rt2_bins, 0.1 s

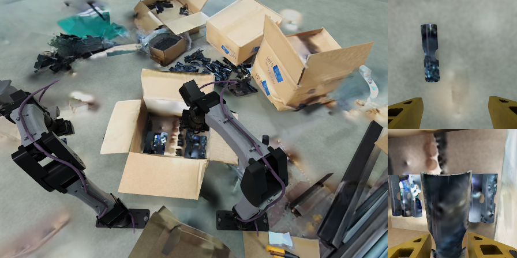R 319 -27 194, 28 18 -94, -4 -98 -20, 32. L 290 504 145, 16 15 -98, 40 -91 -7, 59. Camera -90 -34 869, 51 0 -86, 2 -100 1

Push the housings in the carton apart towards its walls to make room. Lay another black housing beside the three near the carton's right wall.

0 128 128 128 128 128 128 199 127 139 118 124 132 131 97
